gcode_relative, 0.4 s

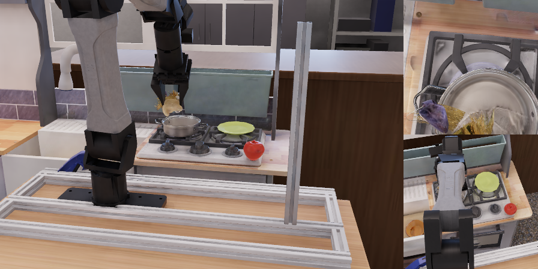R 305 -41 105, 46 6 -89, 11 -99 -1, 34. Camera -677 -299 379, 93 17 -33, 18 -98 0

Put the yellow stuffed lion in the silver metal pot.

G91 G1 X0.9 Y0.1 Z-0.3 A0.0 B0.0 C0.0 S23.4
